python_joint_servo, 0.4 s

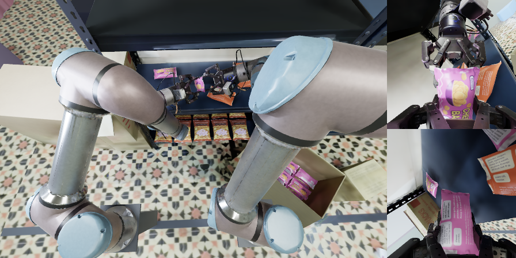R joints 72 -64 109 -117 -31 -163, 602 -90 117, 11 87 -48, -66 -30 -69, 60. L joints 59 -37 110 -240 -115 -128, 621 -72 92, 54 -81 -22, -67 -26 -70, 61. Camera 65 -19 747, 43 -2 -90, -3 -100 1
right.servo_j([1.251, -1.114, 1.902, -2.037, -0.545, -2.846])
right.gripper.move(0.060)
left.servo_j([1.035, -0.638, 1.927, -4.182, -2.012, -2.229])
left.gripper.move(0.061)

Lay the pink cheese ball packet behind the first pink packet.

right.servo_j([1.217, -1.142, 1.894, -1.972, -0.562, -2.902])
right.gripper.move(0.088)
left.servo_j([1.035, -0.638, 1.927, -4.182, -2.009, -2.229])
left.gripper.move(0.020)
